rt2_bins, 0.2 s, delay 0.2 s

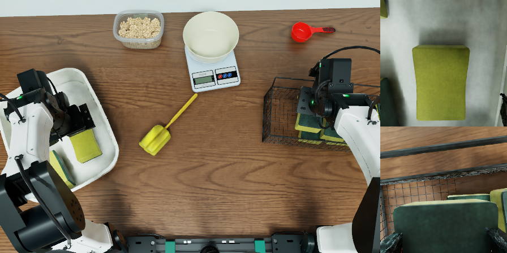R 376 -270 115, 46 -7 -88, -20 -98 -2, 50. L 309 375 105, 15 6 -99, 41 -91 1, 90. Camera 17 26 915, 34 3 -94, -1 -100 -4

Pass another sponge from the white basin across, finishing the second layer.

0 129 128 128 128 128 128 128 128 128 128 128 128 128 5
